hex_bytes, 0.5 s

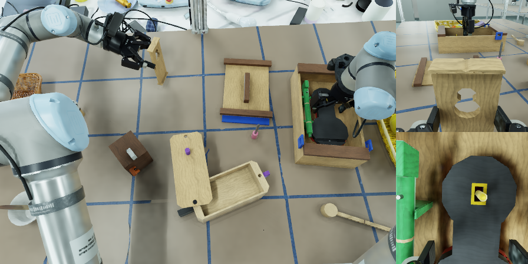R 401 770 420, -2 100 1, 100 2 -1, 84. L -172 678 586, 90 37 -21, -22 -1 -97, 64. Camera 817, -4 91 41, 100 4 0

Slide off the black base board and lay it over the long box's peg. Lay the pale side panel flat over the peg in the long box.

8028007C38008008000AE800800800800800800BAC
